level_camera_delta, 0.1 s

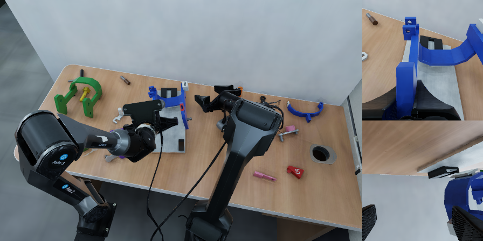R 96 729 617, -64 38 67, -76 -20 -61, 90. L -80 726 517, 9 58 81, 98 -21 4, 10. Camera 807, 1 82 57, 100 -1 0

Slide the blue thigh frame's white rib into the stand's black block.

R503494501501501503501 L495502499504501508490
